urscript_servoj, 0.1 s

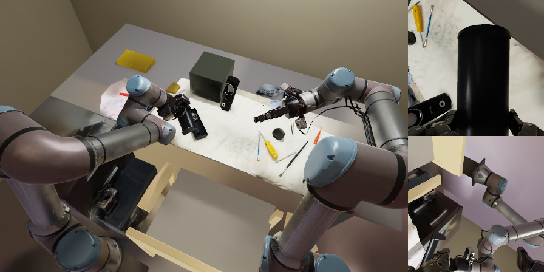R joints 75 -71 86 -37 -37 -104, 482 -153 325, -33 92 -22, -57 -1 83, 87. L joints 63 -74 111 -159 -103 -53, 612 151 177, 35 -43 -83, -29 80 -53, 71. Camera -85 6 1045, 55 3 -83, 9 -100 2
servoj([1.3153, -1.2335, 1.4989, -0.6469, -0.6492, -1.8125]) # right
rq_move(1) # right
servoj([1.0959, -1.2838, 1.9398, -2.7676, -1.7966, -0.9246]) # left
rq_move(50) # left

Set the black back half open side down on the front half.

servoj([1.3107, -1.2403, 1.5050, -0.6535, -0.6515, -1.8061]) # right
rq_move(0) # right
servoj([1.1505, -1.1003, 1.5820, -2.1397, -1.6339, -0.8774]) # left
rq_move(168) # left
